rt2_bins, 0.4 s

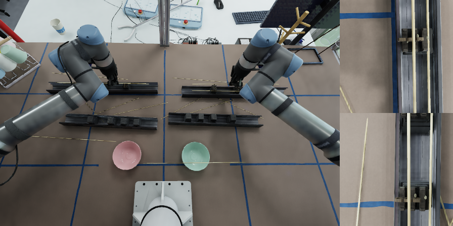R 615 -378 96, 0 0 -100, -100 0 0, 2. L 618 251 98, 0 1 -100, 100 -1 0, 3. Camera 164 -16 808, 37 -2 -93, -1 -100 2

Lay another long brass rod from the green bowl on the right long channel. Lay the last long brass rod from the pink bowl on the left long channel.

0 128 128 128 128 128 128 254 128 128 128 128 128 128 254
